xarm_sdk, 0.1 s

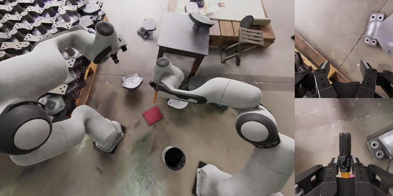R 416 184 120, 0 1 -100, 17 -99 -1, 22. L 436 527 302, 22 30 -93, -55 -74 -37, 59. Camera 34 100 960, 31 14 -94, 40 -92 0
right.set_servo_cartesian([416.4, 184.5, 120.4, -179.4, 0.1, 9.7])
right.set_gripper_position(220)
left.set_servo_cartesian([435.6, 527.1, 301.9, -158.0, 0.0, -36.7])
left.set_gripper_position(592)

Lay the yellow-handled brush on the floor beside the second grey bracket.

right.set_servo_cartesian([450.6, 207.5, 83.7, -179.9, 0.1, 12.2])
right.set_gripper_position(1)
